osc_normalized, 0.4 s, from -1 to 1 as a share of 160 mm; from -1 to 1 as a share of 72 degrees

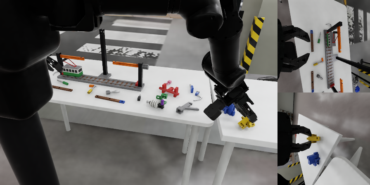R 337 -801 49, 32 -55 -77, 87 50 0, 22. L 413 145 134, 52 -10 -85, -20 -98 0, 51. Camera -420 -484 559, 84 19 -50, 22 -98 1

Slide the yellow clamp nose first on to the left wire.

[0.003, 0.004, 0.043, -0.001, 0.006, 0.003, 1.00, 0.000, 0.000, 0.000, 0.000, 0.000, 0.000, -0.19]
